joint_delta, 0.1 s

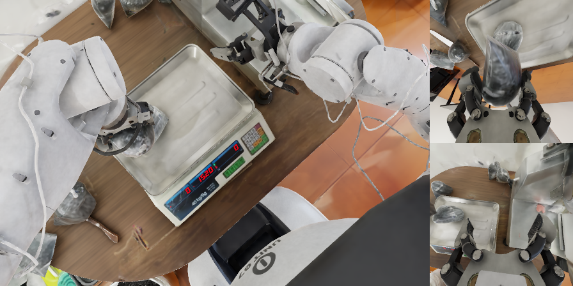R joints -66 -40 80 -136 -50 30 75, 457 -243 297, 82 12 -56, 17 -99 3, 120. L joints -30 -77 22 -78 -36 40 -74, 440 34 261, 0 0 -100, -28 -96 0, 82. Camera 225 -1 875, 14 -12 -98, -65 -76 0

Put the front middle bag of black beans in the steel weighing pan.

L497449495519452566526460
